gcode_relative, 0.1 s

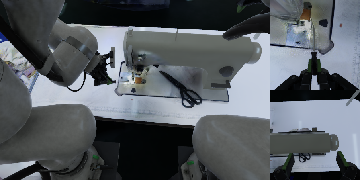R 351 -289 399, 48 -1 -88, -3 -100 0, 91. L 336 164 47, 6 -40 -92, -99 -11 -1, 13. Camera -105 0 723, 51 6 -86, 6 -100 -3

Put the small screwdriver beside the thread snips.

T2 G91 G1 X0.0 Y0.0 Z0.0 A0.0 B0.0 C0.0 S0.0
